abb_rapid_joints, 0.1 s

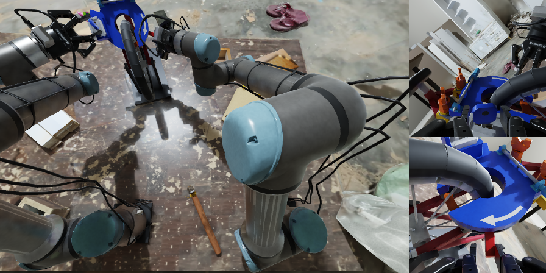R joints 109 -57 92 -190 -66 123, 694 186 286, 65 65 -40, 70 -29 65, 28. L joints 103 -69 110 -208 -142 236, 633 371 377, 76 -63 -15, -53 -47 -70, 45. Camera 82 12 780, 36 -3 -93, -1 -100 2
T_ROB_R: MoveAbsJ [108.8,-56.7,92.4,-189.6,-65.7,123.4], vmax, fine, tool0;
T_ROB_R: g_MoveTo 27.8;
T_ROB_L: MoveAbsJ [103.1,-68.8,109.9,-208.0,-142.1,235.8], vmax, fine, tool0;
T_ROB_L: g_MoveTo 45.5;

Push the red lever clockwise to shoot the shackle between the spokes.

T_ROB_R: MoveAbsJ [109.9,-56.1,94.1,-194.1,-68.0,128.6], vmax, fine, tool0;
T_ROB_L: MoveAbsJ [103.6,-69.4,109.2,-204.7,-143.4,238.8], vmax, fine, tool0;
T_ROB_L: g_MoveTo 46.0;
